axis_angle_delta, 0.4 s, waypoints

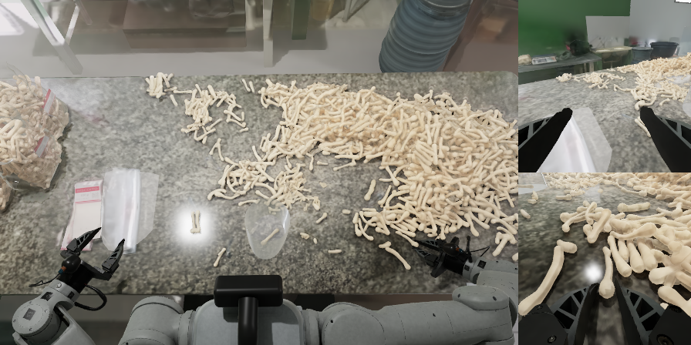R 278 -526 14, 54 62 -57, 76 -65 0, 25. L 257 399 226, 88 -39 -26, -41 -91 -3, 82. Camera -23 -37 1195, 44 2 -90, 0 -100 -2

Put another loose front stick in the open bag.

right position: -0.1 -0.1 -0.3; rotation: -0.21 0.98 0.03 0.2; gripper: 1.5
